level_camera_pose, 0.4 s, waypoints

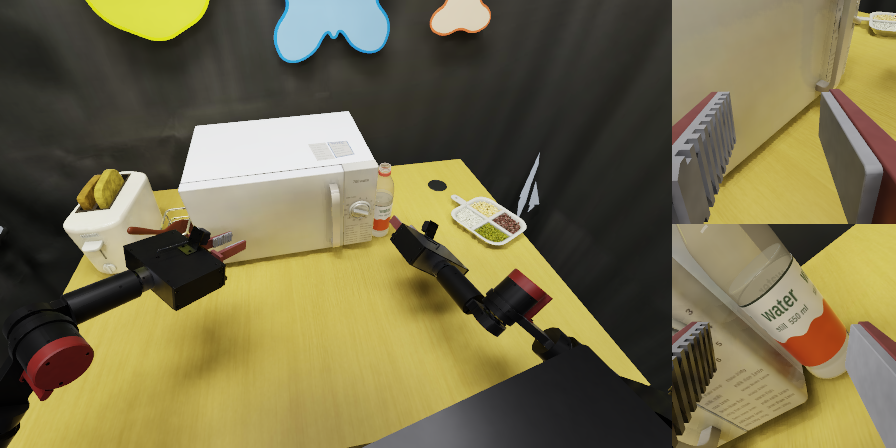R 151 515 535, -28 20 94, 78 62 10, 50. L -202 442 418, 56 32 76, 80 0 -59, 32. Base. Head -20 43. Camera 638, -1 69 73, 100 1 0
R538629384472520594578562510050 L450610355556532576580500441032 B500500500 E500500

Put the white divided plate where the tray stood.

R565633385464542583564576490037 L450610355556532576581500441032 E501500
